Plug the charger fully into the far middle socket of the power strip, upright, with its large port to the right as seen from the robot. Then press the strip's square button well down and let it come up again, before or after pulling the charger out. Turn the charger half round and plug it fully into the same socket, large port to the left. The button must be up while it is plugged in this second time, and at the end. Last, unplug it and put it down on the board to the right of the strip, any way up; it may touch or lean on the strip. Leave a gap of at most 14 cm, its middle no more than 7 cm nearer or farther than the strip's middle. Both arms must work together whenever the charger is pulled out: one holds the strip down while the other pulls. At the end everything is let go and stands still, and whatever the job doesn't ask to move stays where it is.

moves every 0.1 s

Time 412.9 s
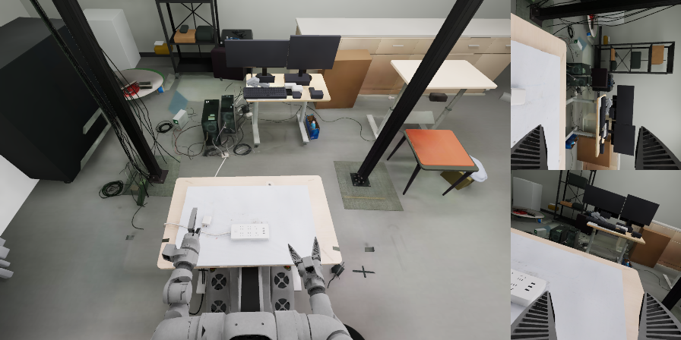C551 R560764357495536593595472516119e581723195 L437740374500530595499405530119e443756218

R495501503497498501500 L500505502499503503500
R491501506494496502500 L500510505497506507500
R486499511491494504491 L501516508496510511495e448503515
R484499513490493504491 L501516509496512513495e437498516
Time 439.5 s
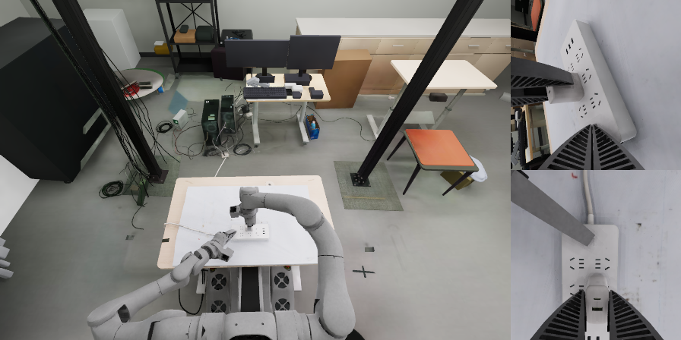C551 R496799390500600500498500600030e556687345 L476802386545557569468582453000e377720278

L502505498e502508494
L502506496
L502505497
L502504497
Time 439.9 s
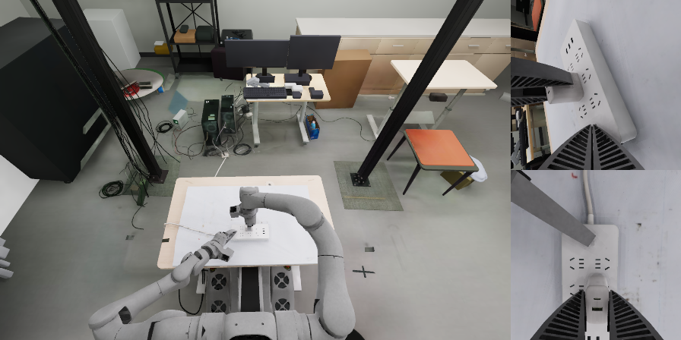C551 R496799390500600500498500600030e556687345 L477803386545556569468583453000e377722277

L501504497
L501504497
L501504497
L501503497
L501503497
L501504497
L501504497
L501503497
L501503497
L501504497
L501504497
L501497497
L501490497
L508489498
L514492500
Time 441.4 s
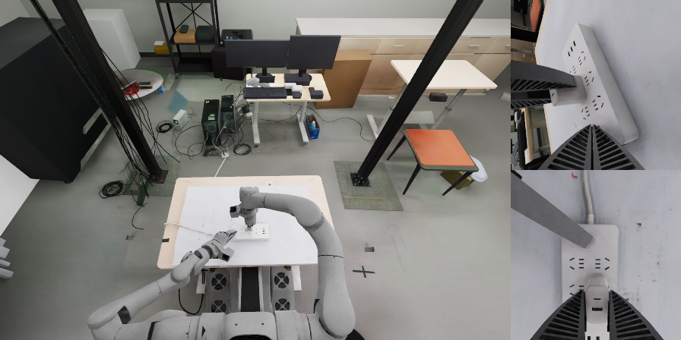C551 R496799390500600500498500600030e556687345 L478801385545558568468582452000e377722277

L519495502
L520496503
L516497503
L512499504
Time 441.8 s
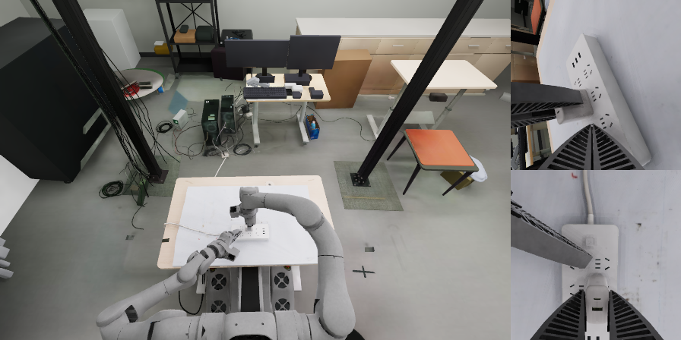C551 R496799390500600500498500600030e556687345 L485800386545558568468582452000e380727279

L506502503
L502503502
L500504502
L500504501
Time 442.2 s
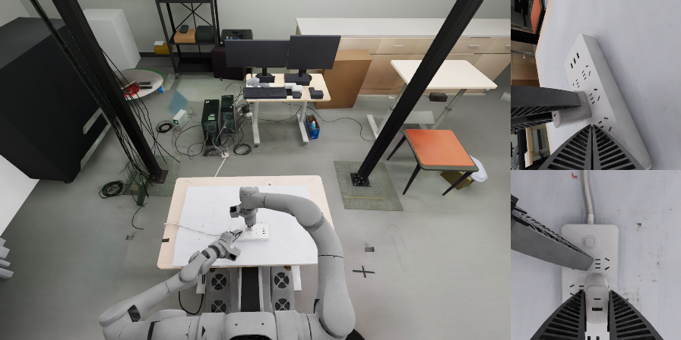C551 R496799390500600500498500600030e556687345 L485802386545557568468582452000e381729279

L501503501
L501503500
L502503500
L502502500
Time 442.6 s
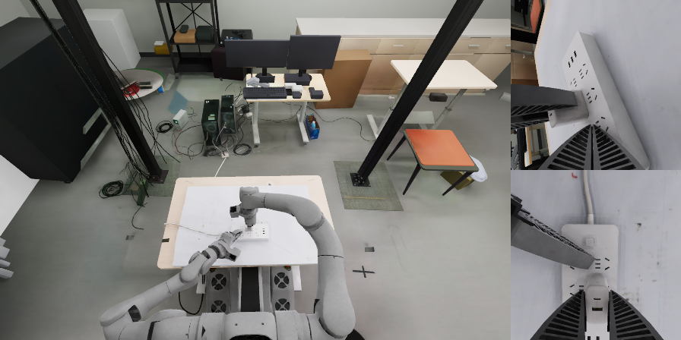C551 R496799390500600500498500600030e556687345 L485803387545557568468582452000e381730279

L502501500
L501502499
R500499500 L501502499
R500496500 L501502499
